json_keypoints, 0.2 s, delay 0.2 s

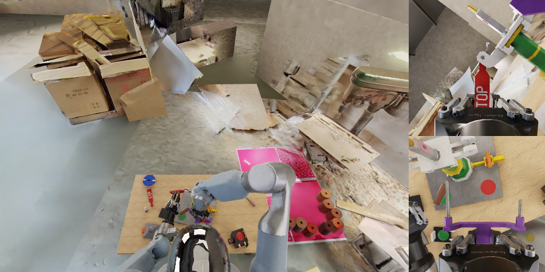R 349 1 562, -5 9 -99, -44 -90 -6, 26. L 514 128 541, 98 -21 0, -12 -55 -83, 27. Camera -59 1 1676, 68 -3 -74, -1 -100 2
{"right": {"points": [354.8, -9.8, 681.8, 358.6, 21.4, 563.7, 338.4, -19.7, 561.1]}, "left": {"points": [396.4, 152.8, 540.8, 511.1, 114.9, 521.4, 516.6, 140.7, 560.0]}}

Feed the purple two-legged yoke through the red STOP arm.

{"right": {"points": [373.1, 30.2, 682.6, 374.3, 47.0, 563.0, 366.3, 20.5, 562.4]}, "left": {"points": [396.5, 153.0, 540.8, 512.1, 119.9, 528.7, 515.6, 136.0, 552.7]}}
